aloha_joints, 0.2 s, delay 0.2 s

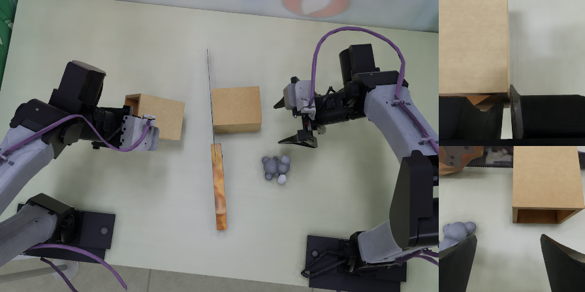R joints 11 100 58 -49 -63 -90, 255 -122 77, -18 88 -45, 98 20 0, 73. L joints -18 66 42 -45 32 71, 202 180 83, 12 -59 -80, -99 3 -17, 6. Camera 11 -20 978, 20 2 -98, 11 -99 0
[-0.315, 1.150, 0.727, -0.787, 0.552, 1.238, 0.07, 0.197, 1.740, 1.020, -0.861, -1.103, -1.577, 0.84]

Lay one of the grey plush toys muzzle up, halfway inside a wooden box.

[-0.137, 1.093, 0.498, -0.475, 0.954, 1.097, 0.00, 0.407, 1.512, 1.047, -0.937, -0.694, -1.299, 0.86]
